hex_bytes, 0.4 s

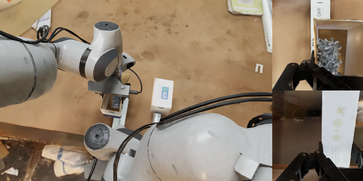R -98 830 100, 0 100 -1, -99 0 14, 51. L -96 738 312, -4 96 -26, -99 0 15, 77. Camera 851, 0 90 43, 100 0 0

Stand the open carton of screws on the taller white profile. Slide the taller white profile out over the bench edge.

80380880D800800800E237F07CE8487F680D802946
